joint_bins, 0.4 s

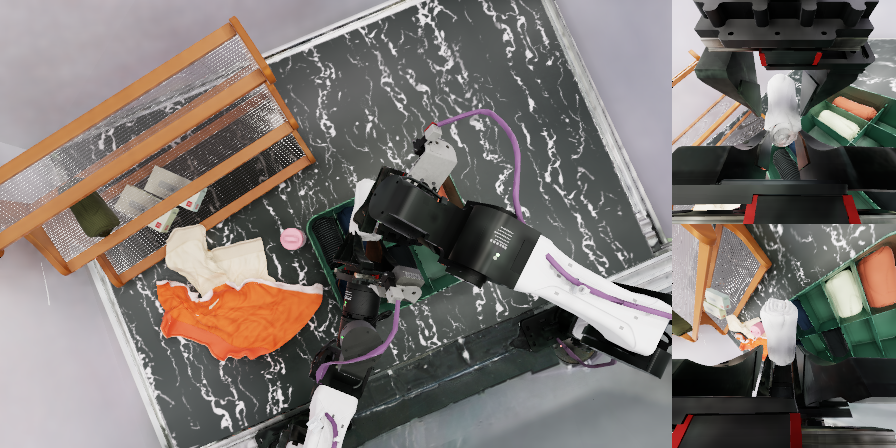R joints 41 117 125 -71 9 76, 358 12 223, 45 18 -88, -51 -76 -41, 51. L joints -45 84 36 45 -11 25, 346 36 191, 84 -54 -4, -50 -75 -43, 33. Camera 349 85 898, 3 -1 -100, -38 -92 0

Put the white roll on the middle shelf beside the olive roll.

120 115 116 126 121 109 102 132 125 126 127 128 126 84
